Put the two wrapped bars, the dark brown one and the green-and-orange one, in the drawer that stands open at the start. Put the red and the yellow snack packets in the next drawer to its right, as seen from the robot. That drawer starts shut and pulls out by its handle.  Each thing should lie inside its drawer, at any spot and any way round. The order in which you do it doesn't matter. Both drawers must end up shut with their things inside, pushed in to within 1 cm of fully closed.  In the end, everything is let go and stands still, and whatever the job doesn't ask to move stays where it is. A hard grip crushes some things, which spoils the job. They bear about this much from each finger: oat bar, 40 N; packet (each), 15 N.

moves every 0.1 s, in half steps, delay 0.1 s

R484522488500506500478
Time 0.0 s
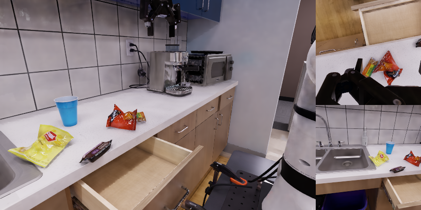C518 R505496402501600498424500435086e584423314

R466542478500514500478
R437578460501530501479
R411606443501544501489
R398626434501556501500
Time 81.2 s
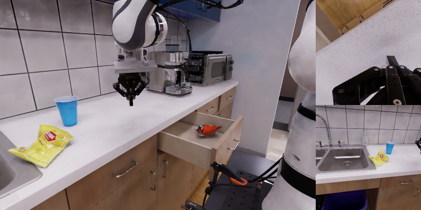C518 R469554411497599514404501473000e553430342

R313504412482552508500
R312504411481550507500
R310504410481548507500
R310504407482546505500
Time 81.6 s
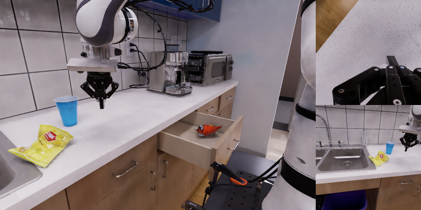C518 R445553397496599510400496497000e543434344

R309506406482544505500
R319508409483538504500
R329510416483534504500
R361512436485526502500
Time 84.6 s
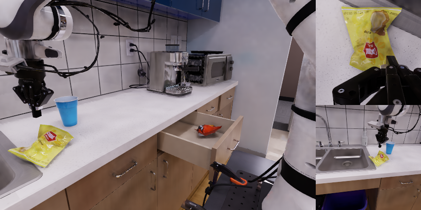C518 R407553378493600501403493525000e521450346

R504500498
hold
hold
hold
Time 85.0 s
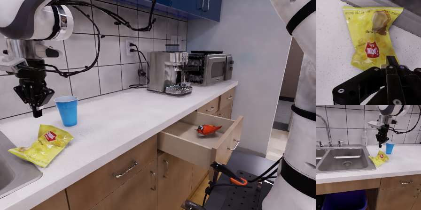C518 R408553378494600501403494525000e522450346

hold
R497524516
R495548533
R487568539
R477584538
R452584533
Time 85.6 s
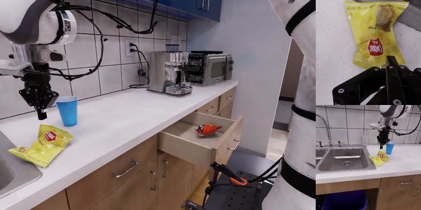C518 R410558381495600500403495525000e520452348

R434578527
R421574526504498504500
R418574526504498504500
R428574524506498502500
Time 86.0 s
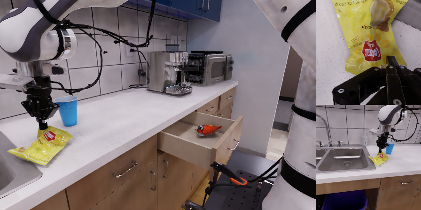C518 R404567383494600499403494525000e516459350

R440580522507498501500
R457570518506498500500
R466550518507498501500
R474496517507498501500
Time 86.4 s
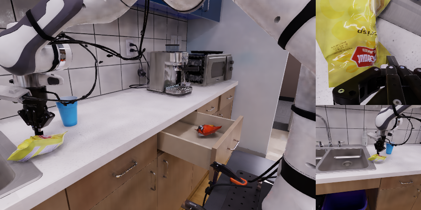C518 R401575383494600498403495525000e512466351

R481450515509498502500
R499402507510498501500
R522366496508500499500
R537384485507504507540
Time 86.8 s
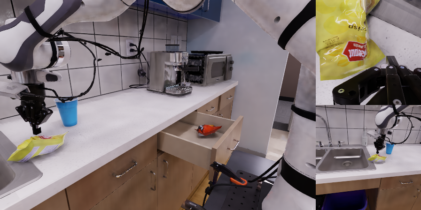C518 R399566385492600500403492525000e514463350

R552420474507508517540
R560460468504514525540
R565484469503518530540
R569500467504522535540
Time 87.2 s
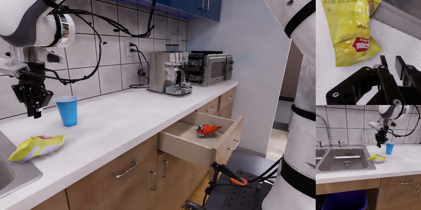C518 R403554382481598502405481527028e522450346

R569502465502524540540
R568502459503524542540
R568502456503524542540
R576500450503526551533
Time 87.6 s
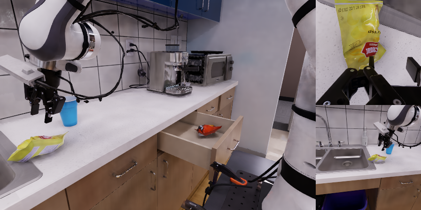C518 R411556378462592507414462535062e531441343

R583500442502530558524
R582502444502526549516
R575502449500520540507
R546494466499514526500
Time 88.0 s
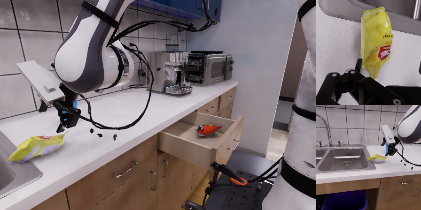C518 R422558371441580514431442542086e536437340

R520486480498510514500
R501482490498506509500
R491480492496504507500
R487482491498504506500
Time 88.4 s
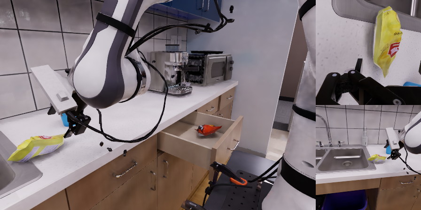C518 R426558370439577516434439544086e537436340

R487486491498504506500
R490490491496502504500
R491494492
R494498495
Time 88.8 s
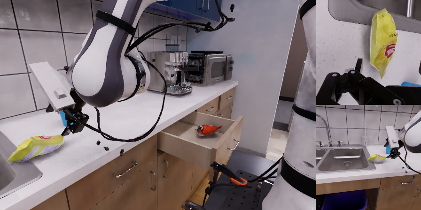C518 R425556369437576516436438546086e537435339

hold
R499500504
R499500504
hold
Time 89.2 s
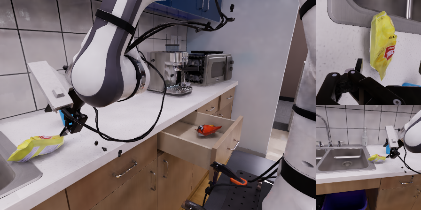C518 R425556369437576516437438546086e537435339

hold
hold
R497502497
R497502497
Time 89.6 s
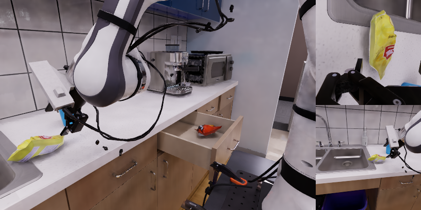C518 R425556369437576516437438546086e537436340

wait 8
R483518504
R469534508500500497500
R458548511
R451558516
R450562520
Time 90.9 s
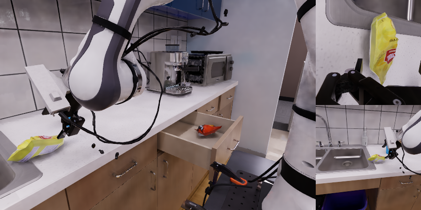C518 R421560368437576515436439546086e533439341

R452562521
R453560523
R453558523
R457552521
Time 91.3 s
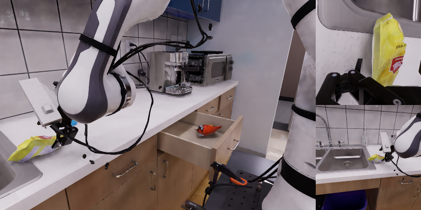C518 R415569369438577514435440548086e526445344

R462544519
R471530517
R481516515
R490506515
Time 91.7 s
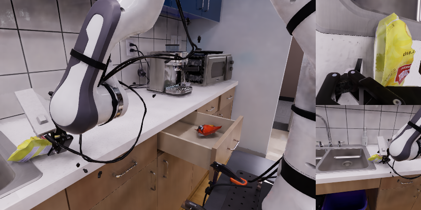C518 R411574370438577513435440548086e521450346

R495500514
R497498513
R499500513
R499500510
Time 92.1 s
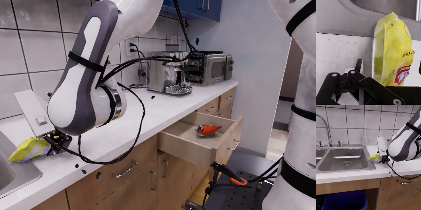C518 R410574371438577514436439547086e520451346

R499502504
hold
hold
hold
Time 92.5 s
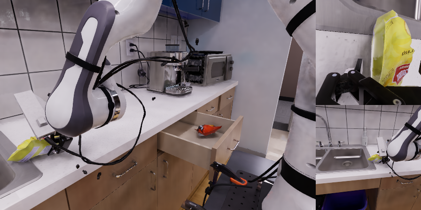C518 R410574372438577516436438546086e520451345

R500500503499500499469
R500500500499500499469
R500500500499500499471
R501500499499500499481
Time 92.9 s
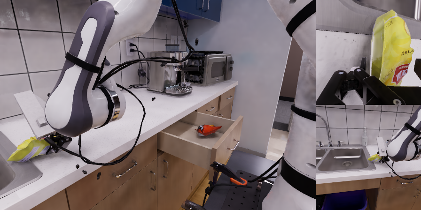C518 R410574372437576516436438546066e520451345

R503500500499500499490
hold
hold
hold
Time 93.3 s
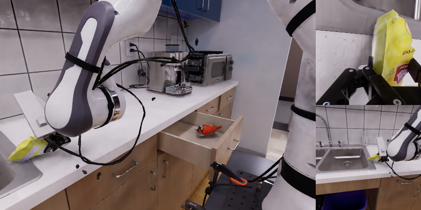C518 R410574372438577516436438546056e520451345

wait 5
R501496496
R501492496
R501488496500500500494
R500484497500500500494
R505472497500500500495
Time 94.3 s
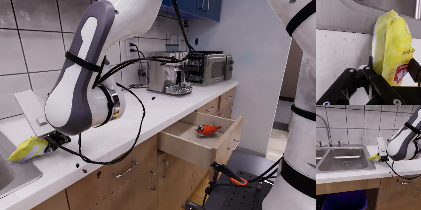C518 R410574372438577515436439546050e520451345

R510460495
R519440493
R529426491
R535430491
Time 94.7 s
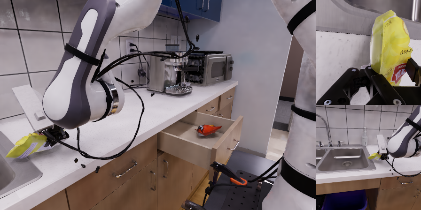C518 R410569372438577515435439546050e523448344

R536438489
R532458491
R525476493
R519488493
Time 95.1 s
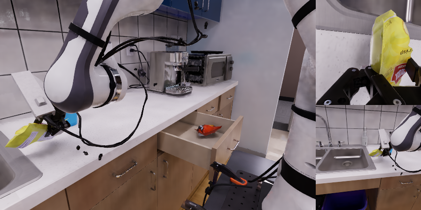C518 R412561372438577515435439545050e528443342

R515494495
R512496495
R510494495
R508492497
